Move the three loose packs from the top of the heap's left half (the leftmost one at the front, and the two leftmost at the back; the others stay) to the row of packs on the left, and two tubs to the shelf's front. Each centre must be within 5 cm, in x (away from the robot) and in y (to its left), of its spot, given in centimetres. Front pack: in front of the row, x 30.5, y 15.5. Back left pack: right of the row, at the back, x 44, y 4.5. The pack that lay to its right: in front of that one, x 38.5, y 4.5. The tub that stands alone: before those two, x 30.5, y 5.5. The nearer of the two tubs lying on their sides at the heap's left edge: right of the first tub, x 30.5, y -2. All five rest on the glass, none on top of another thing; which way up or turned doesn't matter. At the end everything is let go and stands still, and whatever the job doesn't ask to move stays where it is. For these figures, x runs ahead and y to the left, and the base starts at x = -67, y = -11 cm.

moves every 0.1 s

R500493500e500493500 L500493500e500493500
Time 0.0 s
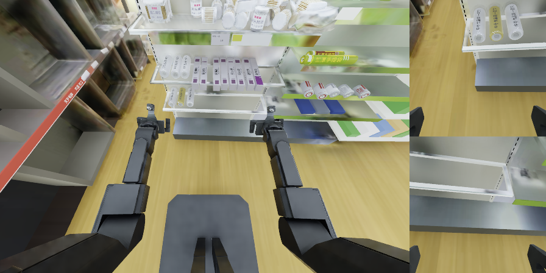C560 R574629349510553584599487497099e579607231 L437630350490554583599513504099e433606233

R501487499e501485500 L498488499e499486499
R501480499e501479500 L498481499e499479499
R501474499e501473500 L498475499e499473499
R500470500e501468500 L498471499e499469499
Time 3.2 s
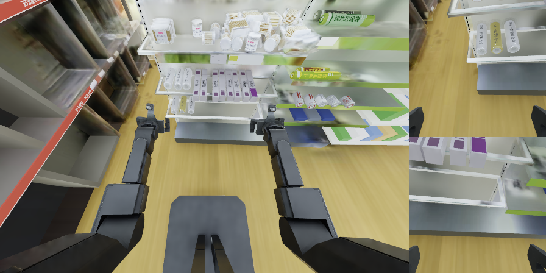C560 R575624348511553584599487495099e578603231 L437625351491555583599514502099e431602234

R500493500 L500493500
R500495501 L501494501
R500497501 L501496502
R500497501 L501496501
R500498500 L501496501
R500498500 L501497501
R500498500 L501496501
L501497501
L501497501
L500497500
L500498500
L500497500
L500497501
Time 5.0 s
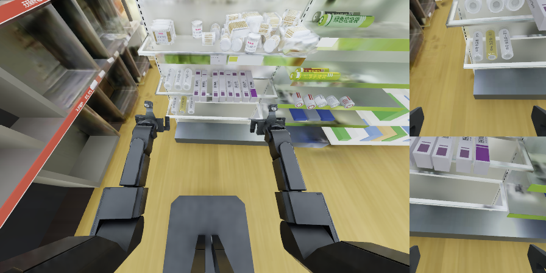C560 R572619346507550586599489498099e578603227 L440618349495551586599510500099e430602231

R487449482509494504500 L496452477508504499500
R486443479511493503500 L493442476509504499500
R486439478512492503500 L493437476510504499500
R487440477511492503500 L495437475511504498500
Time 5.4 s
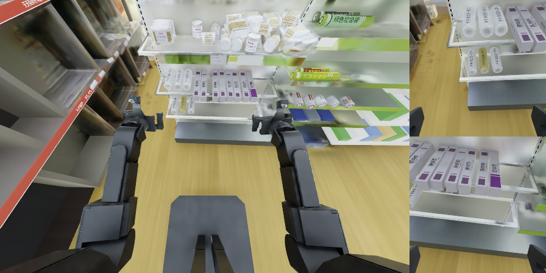C560 R565602339497540592600494506099e579603220 L440600341501543590600506495099e427601224

R487439478511493502500 L496439475510504498500
R486440478511493503500 L496440474510504499500
R485440477511492503500 L496438475510504499500
R485441476510492502500 L497439474510504499500
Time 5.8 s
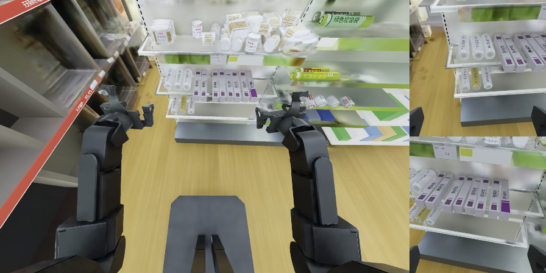C560 R559578329485526595599498516099e581602216 L440575331510530595599501489099e422599218

R485441476511492502500 L497439475510504500500
R484441477511492503500 L498441474510504500500
R486448479509493502500 L497446477509504500500
R488451482509494502500 L498452480508503500500
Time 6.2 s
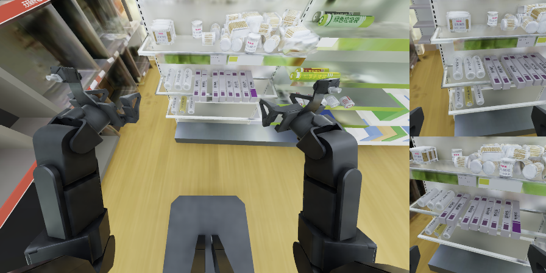C560 R553561321476516596597500524099e582601216 L441557322517519597599499483099e417597217

R492463488507496501500 L497465487506501501500
R495474493506497500500 L498475492505501500500
R498488497503498500500 L498486498
R500493499 L496492500
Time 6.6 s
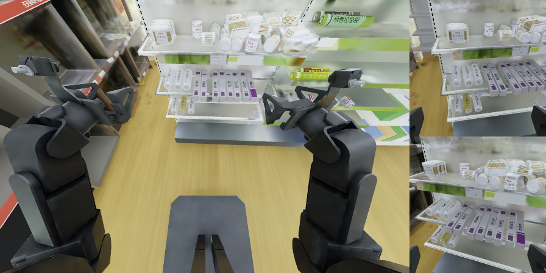C560 R551552318472509596596501528099e583601218 L441549318519514597598499481099e415596218

R500495500 L496495501
R500495500 L496495501
R500495500 L497495501
R500496500 L497496501
R500496501 L498496501
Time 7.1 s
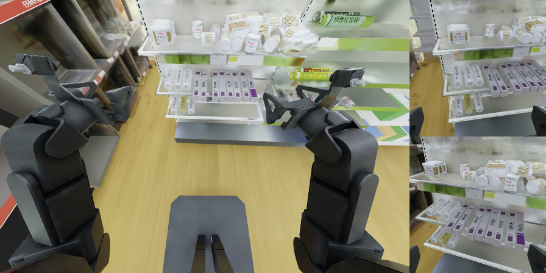C560 R551552318472509596596500528099e583601218 L440548318519514597598500481099e415596218

R500497500 L499498500
R499498500 L499498500
L499498500
hold
